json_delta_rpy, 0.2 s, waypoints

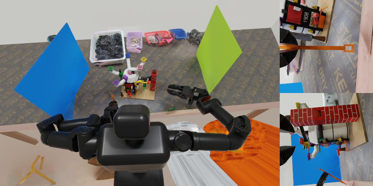R 409 -253 205, 37 92 -13, -92 38 8, 26. L 338 153 147, 82 -2 -57, -6 99 -11, 8. Camera -167 -34 1178, 49 0 -87, -3 -100 -1

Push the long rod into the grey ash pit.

{"right": {"position": {"x": 0.1, "y": 0.0, "z": -0.1}, "grip": 0.29}, "left": {"position": {"x": 1.0, "y": -11.9, "z": -3.5}, "rotation": {"roll": 0.5, "pitch": -1.4, "yaw": -0.4}, "grip": 0.00}}
